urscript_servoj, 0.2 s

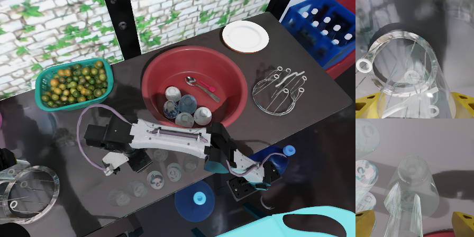R joints 57 134 133 -89 1 -45, 249 68 131, 1 1 -100, 98 21 1, 74. L joints 22 111 118 -89 3 19, 355 448 218, 13 1 -99, 6 -100 0, 61. Camera 41 4 808, 37 -17 -91, -41 -91 0
servoj([0.9933, 2.3345, 2.3300, -1.5528, 0.0138, -0.7880]) # right
rq_move(53) # right
servoj([0.3907, 1.9388, 2.0512, -1.5618, 0.0495, 0.3314]) # left
rq_move(90) # left

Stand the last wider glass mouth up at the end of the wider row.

servoj([0.9785, 2.2944, 2.2776, -1.5046, -0.0071, -0.7644]) # right
rq_move(0) # right
servoj([0.4091, 1.7336, 2.0545, -1.5577, 0.0688, 0.3291]) # left
rq_move(117) # left
